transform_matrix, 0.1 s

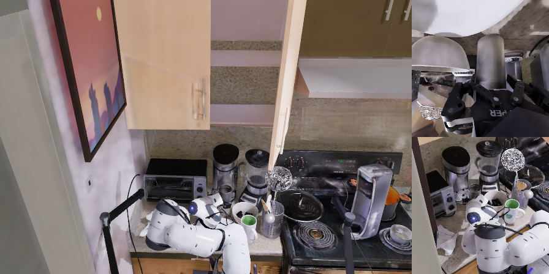R 578 59 100, 76 -48 -45, 53 85 0, 82. Camera -934 46 1397, 87 7 -49, 8 -100 0
matrix: -0.378 0.535 0.756 0.578 0.240 0.845 -0.478 0.059 -0.894 0.001 -0.448 0.100; gripper: 0.082

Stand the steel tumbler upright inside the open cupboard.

matrix: -0.381 0.533 0.755 0.577 0.240 0.846 -0.476 0.061 -0.893 0.000 -0.451 0.100; gripper: 0.078
